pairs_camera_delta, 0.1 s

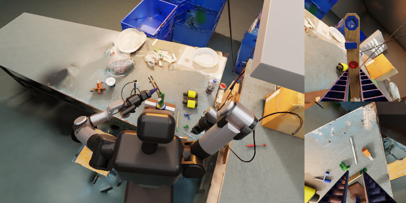R 289 209 1174, -20 46 87, -70 55 -45, 31. L 30 -94 1170, 78 -54 33, 41 3 -91, 20. Camera 1221, 1 -49 -87

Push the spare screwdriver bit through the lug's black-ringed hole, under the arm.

R: position x=+8 y=+13 z=+4 rotation rx=-0.2 ry=+2.2 rz=-5.1 grip=+1 | L: grip=-20
